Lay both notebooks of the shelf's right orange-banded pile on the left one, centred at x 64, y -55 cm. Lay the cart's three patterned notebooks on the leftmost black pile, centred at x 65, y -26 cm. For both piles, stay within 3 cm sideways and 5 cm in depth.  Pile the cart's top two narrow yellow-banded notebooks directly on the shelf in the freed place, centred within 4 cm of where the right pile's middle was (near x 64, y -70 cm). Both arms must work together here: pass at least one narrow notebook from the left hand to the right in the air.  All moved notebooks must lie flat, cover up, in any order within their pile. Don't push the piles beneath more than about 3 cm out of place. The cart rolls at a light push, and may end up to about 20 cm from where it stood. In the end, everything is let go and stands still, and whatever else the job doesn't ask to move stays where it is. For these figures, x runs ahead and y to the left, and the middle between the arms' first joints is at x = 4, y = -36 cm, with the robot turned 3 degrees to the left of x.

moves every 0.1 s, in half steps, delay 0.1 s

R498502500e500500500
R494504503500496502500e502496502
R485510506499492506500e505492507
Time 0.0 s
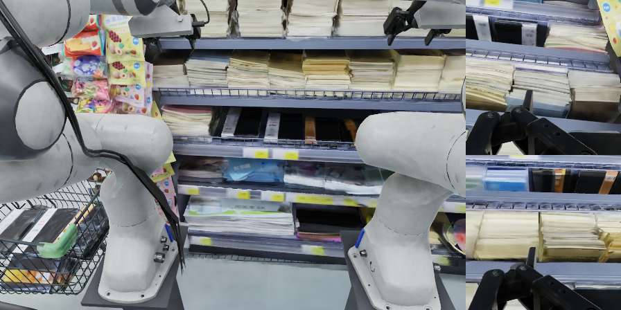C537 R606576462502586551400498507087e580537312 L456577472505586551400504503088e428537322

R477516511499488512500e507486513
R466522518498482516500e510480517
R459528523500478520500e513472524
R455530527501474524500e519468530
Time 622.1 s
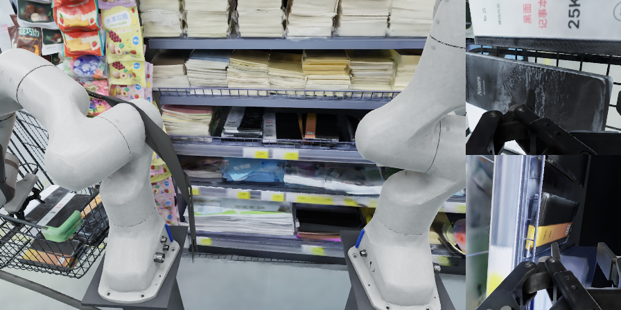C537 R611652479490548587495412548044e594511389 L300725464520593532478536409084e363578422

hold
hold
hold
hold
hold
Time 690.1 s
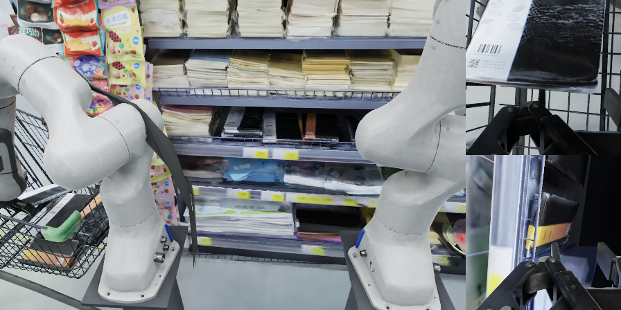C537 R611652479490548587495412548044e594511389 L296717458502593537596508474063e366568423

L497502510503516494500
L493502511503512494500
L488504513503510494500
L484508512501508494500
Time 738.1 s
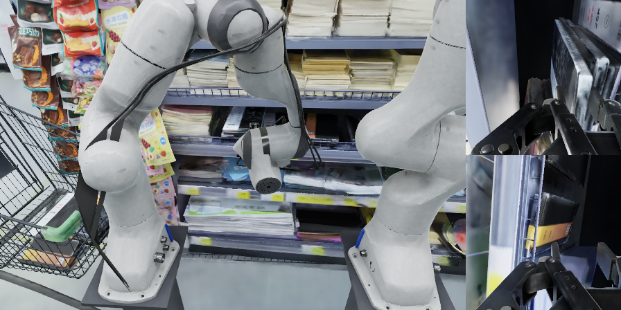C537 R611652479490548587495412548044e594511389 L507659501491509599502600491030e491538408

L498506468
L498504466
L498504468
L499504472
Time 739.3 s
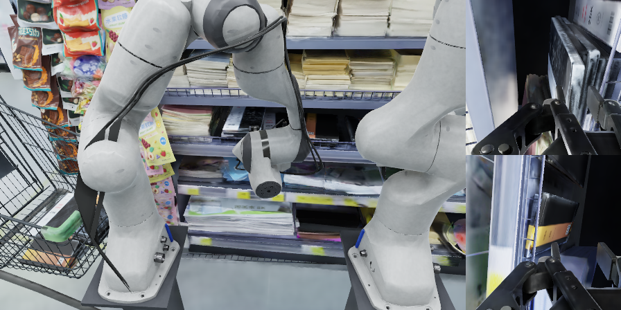C537 R611652479490548587495412548044e594511389 L506659496490511599502599489030e490537406

hold
hold
hold
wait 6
L486504502498508502485
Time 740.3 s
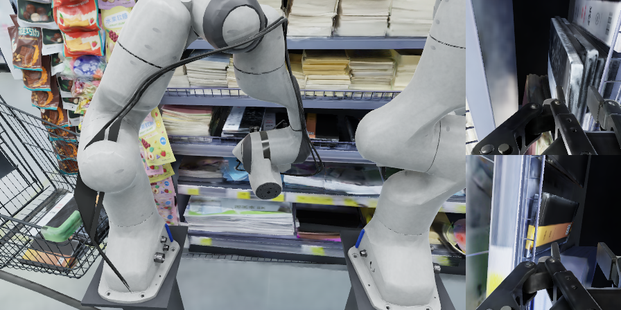C537 R611652479490548587495412548044e594511389 L507659495491510599501599490030e490537405

L472504501496518502485
L455506503496528500474
L443504503496532498483
L451500508496530496486
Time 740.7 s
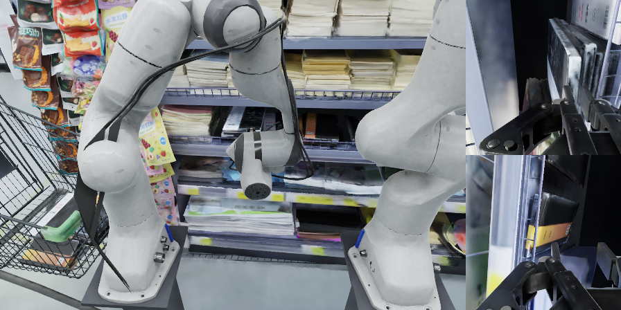C537 R611652479490548587495412548044e594511389 L503660496498511599498599489011e490536406

L465496510496528496493
L484494514497520494500
L498494518497512494500
L508494521497506494500
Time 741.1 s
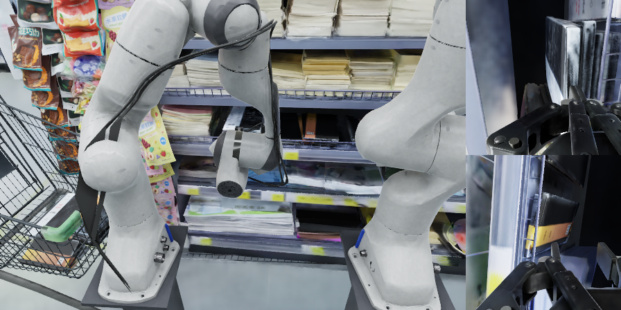C537 R611652479490548587495412548044e594511389 L497661499509511599496599489000e488536408

L511496525497504494500
L513496530497504494500
L510500533497504494500
L508502531495502495500
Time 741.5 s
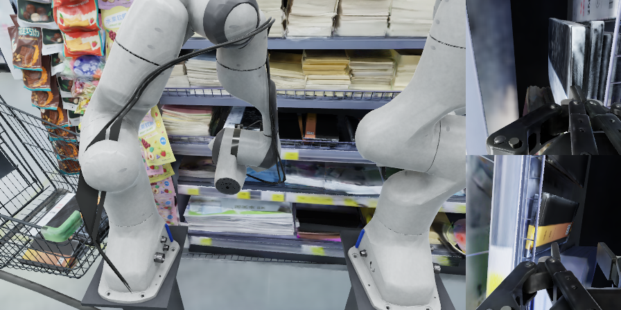C537 R611652479490548587495412548044e594511389 L497659501510510599496599490000e487535409

L509506529495502495500
L511508527495502495500
L511510523494502497500
L510512521494502497500
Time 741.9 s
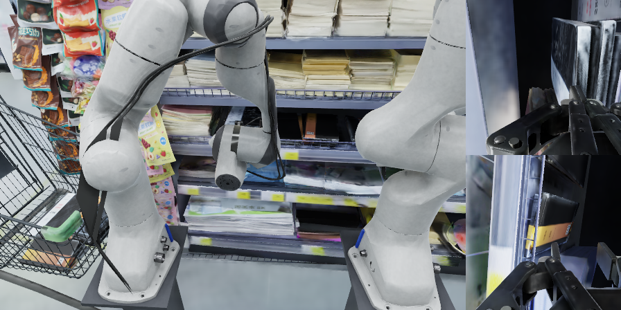C537 R611652479490548587495412548044e594511389 L497658504510510599497600491000e486535411

L510514521494502497500
L508514519494504497500
L508516515494504499500
L507516513492504499500
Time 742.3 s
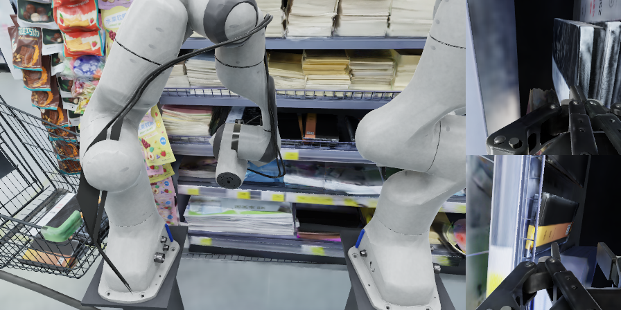C537 R611652479490548587495412548044e594511389 L498658506510509599498600491000e486535411

L507518511492502499500
L507516511494502499500
L507516509494502497500
L505514509
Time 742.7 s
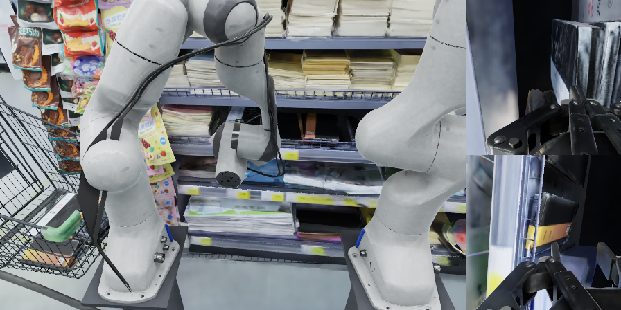C537 R611652479490548587495412548044e594511389 L498658507511511599498599490000e486535411

L503512506
L502510502
L502510500
L500510498
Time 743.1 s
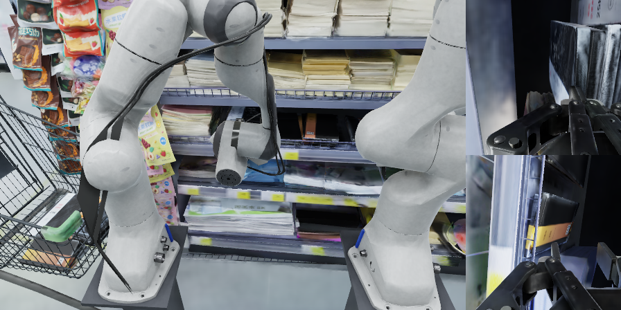C537 R611652479490548587495412548044e594511389 L499658508511511599498599489000e486535412

L500510498
L500510498
L500510498
L500510498
L500510498
L500510498
L500510498
L499510490
L498508480
L501500456498496502514
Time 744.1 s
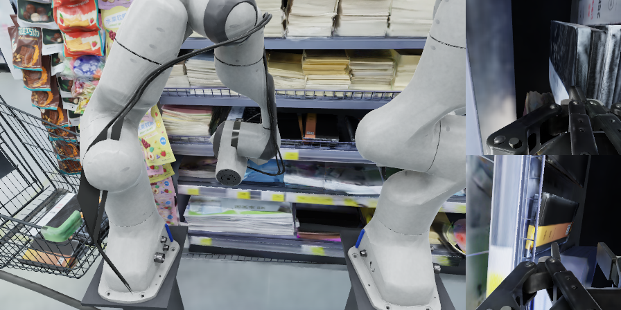C537 R611652479490548587495412548044e594511389 L499659508511511599499599489000e486535412

L504490430498492502510
L515474411500486502519
L521454406502482502510
L522440414504482504509
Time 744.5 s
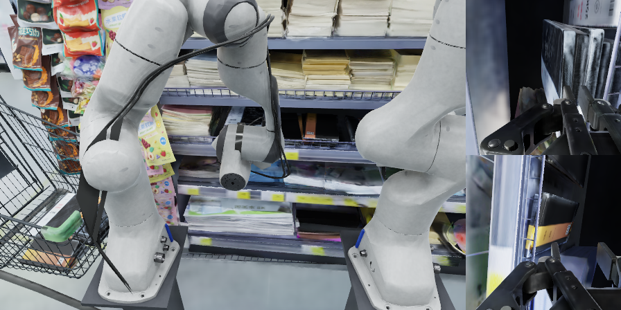C537 R611652479490548587495412548044e594511389 L500661502508514599501599486017e486535410

L514438435505484505500
L504438448505486507508
L497442457505486507508
L495446459505488507506
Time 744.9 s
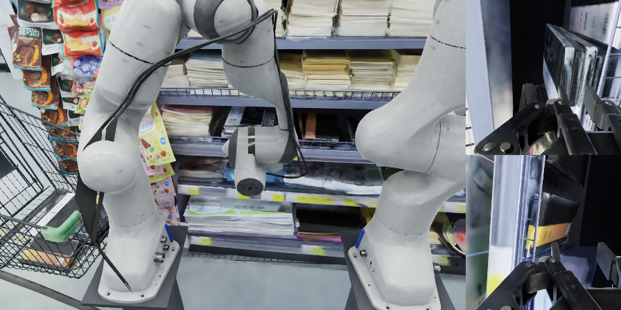C537 R611652479490548587495412548044e594511389 L505658494501515599503599485027e486532404

L497450461505490507500
L496452463505490507500
L496452465505492507500
L496452467507492509500
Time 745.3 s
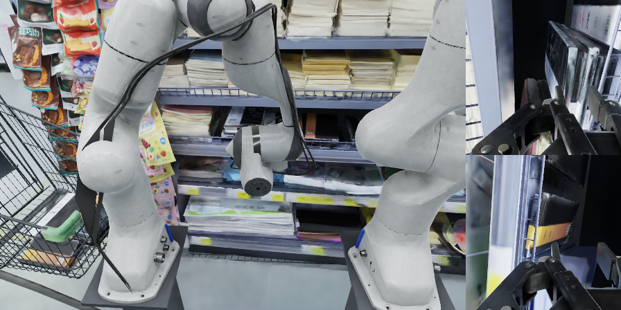C537 R611652479490548587495412548044e594511389 L506656491498515599504599485030e485531403

L498452468507492509500
L497454471507492509500
L495456475507494507500
L492456481507496507500
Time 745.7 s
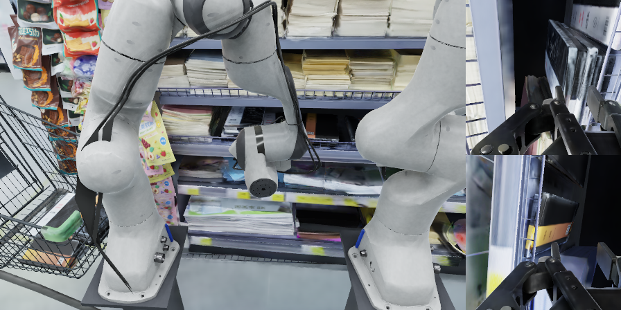C537 R611652479490548587495412548044e594511389 L507655488495516599504599484030e484530401

L490458485507496507500
L489460487507496509500
L488460486507496509500
L489464487507498507500
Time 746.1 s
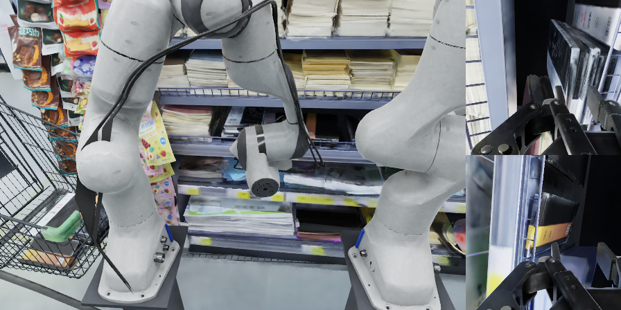C537 R611652479490548587495412548044e594511389 L507654487494515599503599485030e483529401

L491474487505498505500
L491486489
L495496493
hold
